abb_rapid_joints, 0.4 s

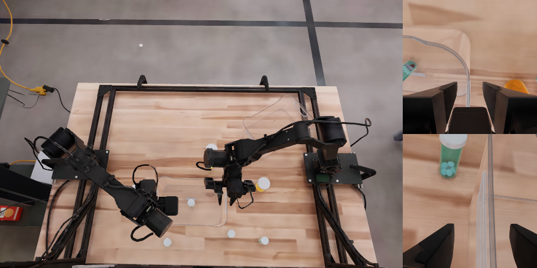R joints 4 112 70 -32 -44 -84, -148 -71 82, -71 15 -69, 0 98 21, 36. L joints -36 105 73 -59 -11 -127, -165 176 79, 17 -10 -98, -1 99 -10, 33. Camera -302 8 1034, 40 1 -92, 2 -100 0
T_ROB_R: MoveAbsJ [4.4,112.3,70.5,-31.9,-43.7,-84.1], vmax, fine, tool0;
T_ROB_R: g_MoveTo 35.9;
T_ROB_L: MoveAbsJ [-36.1,105.3,73.0,-58.9,-11.1,-127.0], vmax, fine, tool0;
T_ROB_L: g_MoveTo 33.2;

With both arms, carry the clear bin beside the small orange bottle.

T_ROB_R: MoveAbsJ [2.6,108.1,72.9,-40.5,-43.8,-86.6], vmax, fine, tool0;
T_ROB_R: g_MoveTo 36.4;
T_ROB_L: MoveAbsJ [-36.8,103.5,78.6,-66.6,-11.1,-127.7], vmax, fine, tool0;
T_ROB_L: g_MoveTo 34.3;
